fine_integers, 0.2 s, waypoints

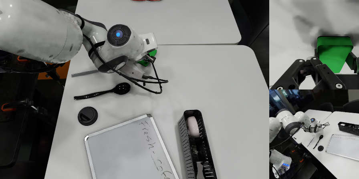R 655 148 16, 30 41 -86, -81 59 0, 51. Camera 585 -363 682, 1 46 -89, 100 -5 -1
65512,14814,1621,-12057,23610,3230,5125

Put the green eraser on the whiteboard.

65427,13029,5281,-12187,23639,3247,1154
